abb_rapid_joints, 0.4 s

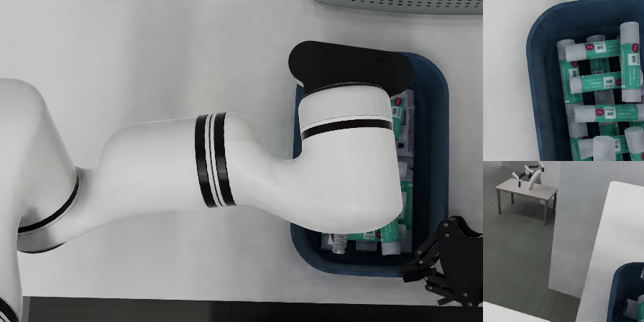R joints 9 98 -115 -68 -81 -74 59, 175 -82 64, -15 81 -57, 95 28 14, 3. L joints -71 -117 133 78 123 91 -254, 238 -11 91, 0 0 -100, -18 -98 0, 18. Camera 140 -2 903, 18 12 -98, 2 -99 -12
T_ROB_R: MoveAbsJ [9.1,98.2,-114.6,-67.9,-80.9,-74.3,59.1], vmax, fine, tool0;
T_ROB_R: g_MoveTo 2.8;
T_ROB_L: MoveAbsJ [-71.4,-117.4,132.8,78.2,123.2,91.0,-253.7], vmax, fine, tool0;
T_ROB_L: g_MoveTo 18.0;

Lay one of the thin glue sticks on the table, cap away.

T_ROB_R: g_MoveTo 0.0;
T_ROB_L: MoveAbsJ [-64.3,-108.9,133.2,87.7,121.9,92.5,-252.1], vmax, fine, tool0;
T_ROB_L: g_MoveTo 0.0;
